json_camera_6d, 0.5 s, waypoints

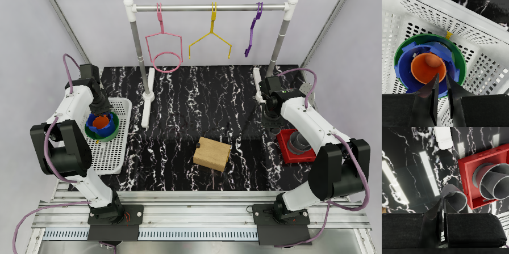R 314 1 840, 27 17 95, 96 4 -28, 4. L -370 -59 896, -21 13 97, 91 -34 24, 10. Camera 850, -2 -51 -86
{"right": {"position": [0.314, 0.001, 0.840], "rotation": [0.086, -0.985, 0.150, 0.959, 0.041, -0.279], "gripper": 0.004}, "left": {"position": [-0.370, -0.059, 0.896], "rotation": [-0.358, -0.933, 0.042, 0.909, -0.338, 0.243], "gripper": 0.010}}

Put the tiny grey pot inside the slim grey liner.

{"right": {"position": [0.376, -0.012, 0.799], "rotation": [0.044, -0.982, 0.184, 0.970, -0.002, -0.244], "gripper": 0.000}, "left": {"position": [-0.367, -0.072, 0.858], "rotation": [-0.361, -0.932, 0.032, 0.908, -0.343, 0.240], "gripper": 0.010}}
